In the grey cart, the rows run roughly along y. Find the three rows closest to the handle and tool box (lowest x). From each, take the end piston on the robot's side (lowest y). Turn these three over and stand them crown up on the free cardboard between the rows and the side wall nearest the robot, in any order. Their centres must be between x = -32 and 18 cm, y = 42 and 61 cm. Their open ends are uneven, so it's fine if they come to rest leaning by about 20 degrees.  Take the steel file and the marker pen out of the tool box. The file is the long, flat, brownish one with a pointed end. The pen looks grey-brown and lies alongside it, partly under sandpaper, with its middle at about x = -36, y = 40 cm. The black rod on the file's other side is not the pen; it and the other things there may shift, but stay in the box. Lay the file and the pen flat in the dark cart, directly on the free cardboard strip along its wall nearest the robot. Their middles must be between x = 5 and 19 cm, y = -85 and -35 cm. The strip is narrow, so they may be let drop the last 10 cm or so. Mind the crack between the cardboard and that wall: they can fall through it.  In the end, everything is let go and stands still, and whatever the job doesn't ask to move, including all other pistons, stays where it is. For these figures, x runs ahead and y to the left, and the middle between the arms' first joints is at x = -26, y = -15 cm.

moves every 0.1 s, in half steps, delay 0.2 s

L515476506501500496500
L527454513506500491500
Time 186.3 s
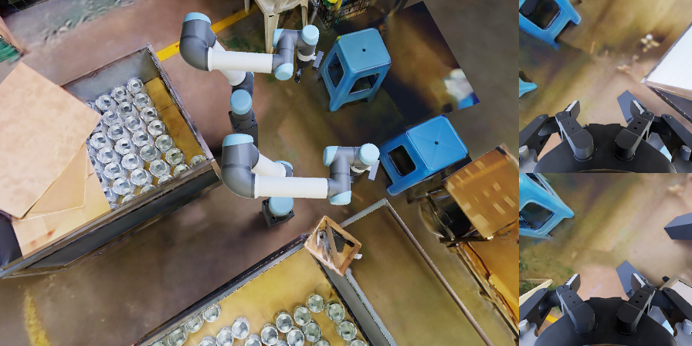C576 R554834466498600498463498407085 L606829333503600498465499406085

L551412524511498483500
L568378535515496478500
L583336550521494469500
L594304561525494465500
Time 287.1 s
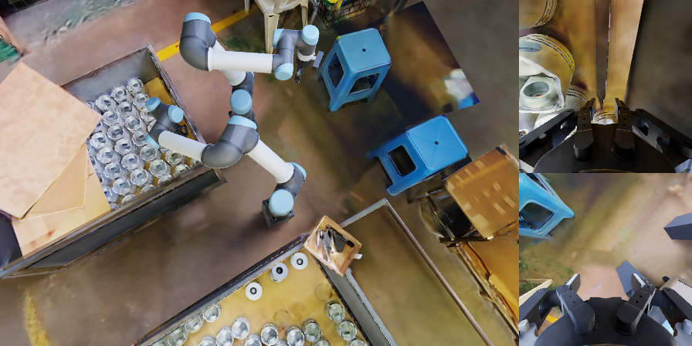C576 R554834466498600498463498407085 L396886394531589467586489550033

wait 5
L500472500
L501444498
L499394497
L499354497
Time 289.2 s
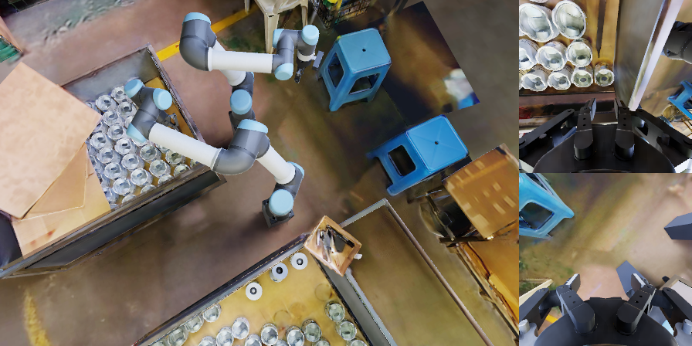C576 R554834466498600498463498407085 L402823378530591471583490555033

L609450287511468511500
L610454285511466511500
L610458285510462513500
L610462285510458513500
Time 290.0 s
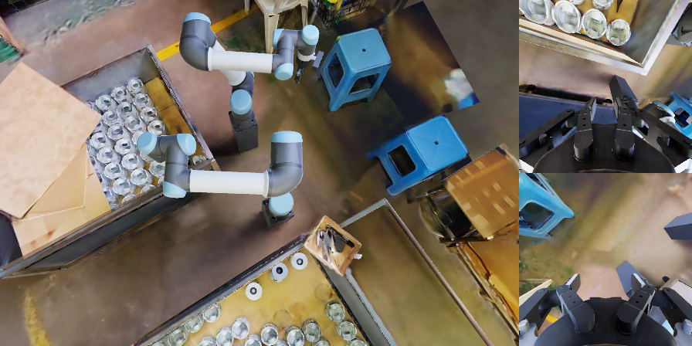C576 R554834466498600498463498407085 L427809326527595488565491576033

L610474285508440514500
L610476285505436515500
L614478287505432515500
L616480288502430516500
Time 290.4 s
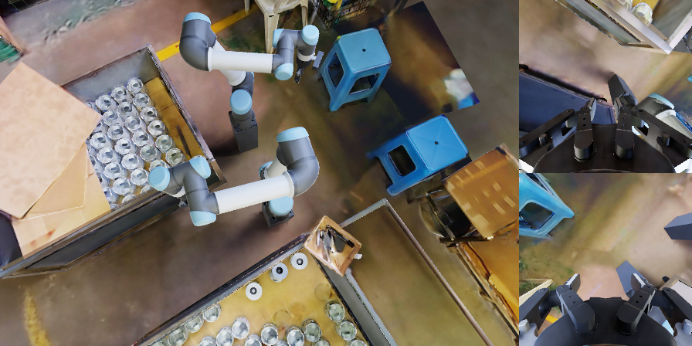C576 R554834466498600498463498407085 L441805296522597497544492590033

L623482291502428516500
L629484293500426515500
L642486302500424515500
L654488311498424516500
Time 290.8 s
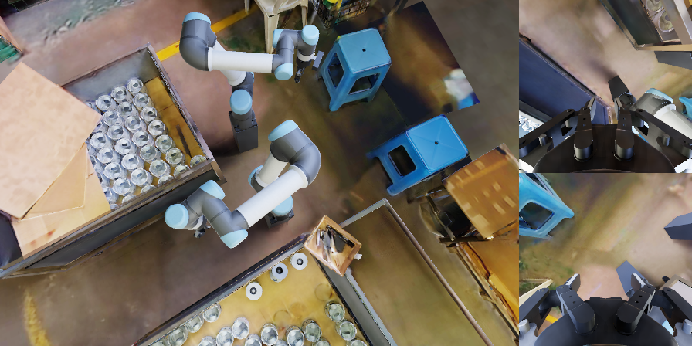C576 R554834466498600498463498407085 L455802270516599504516493598033

L669490326498422516500
L681492339496422516500
L696492358494422515500
L707494373494420515500
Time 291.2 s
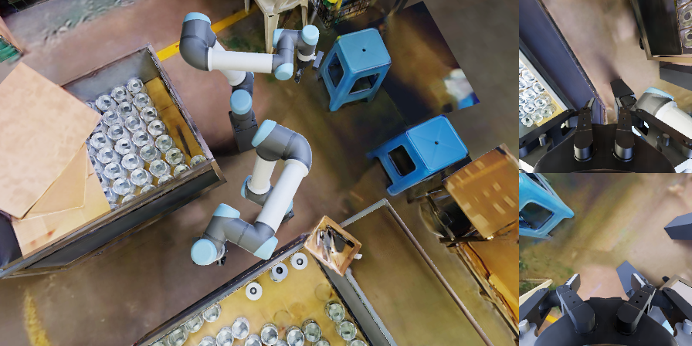C576 R554834466498600498463498407085 L473800247507599507484494599033

L720496395492420514500
L729496414490420513500
L736498440490420513500
L742498460489420511500
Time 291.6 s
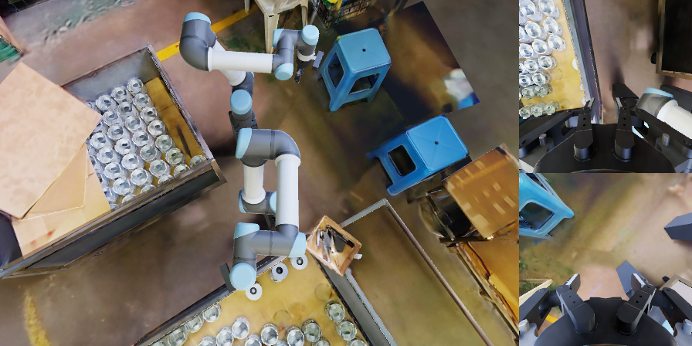C576 R554834466498600498463498407085 L498799232499600506453495588033

L742500486487420510500
L743500505487418510500
L741502532486418509500
L739502553486418508500
